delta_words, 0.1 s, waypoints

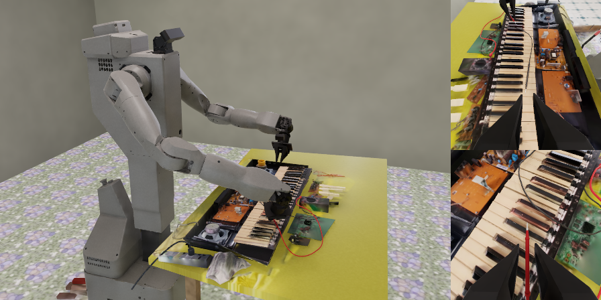R 199 854 1519, -7 81 58, 99 -1 14, 27. L 270 770 1951, -25 67 -70, -94 0 34, 18. Camera 927, 0 34 94, 100 0 0

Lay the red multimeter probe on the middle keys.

R left 1 down 2 away 6 tipaway 0 close 5 L away 1 tipleft 1 open 1
